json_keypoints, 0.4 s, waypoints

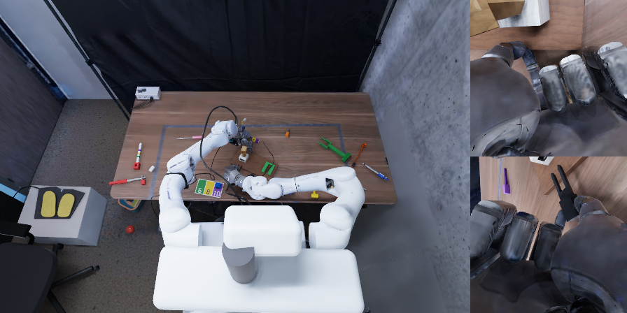R 437 65 34, 64 -27 -72, -43 -90 -5, 17, tips -48 -153 236, -46 -178 237, -25 -147 137, -3 -149 133, 15 -155 126. L 580 -23 21, -57 -19 -80, 80 6 -59, 0, tips -61 164 219, -65 169 222, -35 153 129, -16 156 127, 5 164 120. Camera -160 41 1321, 48 2 -88, -1 -100 -2
{"right": {"points": [359.2, 96.9, 119.8, 444.4, 81.5, 34.7, 428.6, 48.5, 32.8], "thumb": [-48.1, -152.6, 236.3], "index": [-46.4, -177.6, 237.2], "middle": [-24.6, -146.6, 136.6], "ring": [-3.2, -148.6, 133.4], "little": [15.0, -154.6, 125.9]}, "left": {"points": [648.5, 0.5, 116.3, 587.6, -22.1, 14.8, 571.6, -23.3, 26.7], "thumb": [-61.2, 163.8, 219.2], "index": [-64.5, 169.3, 222.1], "middle": [-34.5, 152.9, 128.6], "ring": [-15.7, 155.7, 126.8], "little": [5.2, 164.0, 119.7]}}

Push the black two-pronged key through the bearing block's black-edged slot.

{"right": {"points": [359.4, 96.9, 119.7, 441.0, 73.8, 34.3, 432.4, 55.8, 33.2], "thumb": [-48.0, -152.4, 236.4], "index": [-46.3, -177.5, 237.2]}, "left": {"points": [643.7, 8.1, 111.7, 581.6, -14.2, 11.0, 565.7, -15.7, 23.1], "index": [-64.5, 169.2, 222.1], "ring": [-15.7, 155.6, 126.9]}}
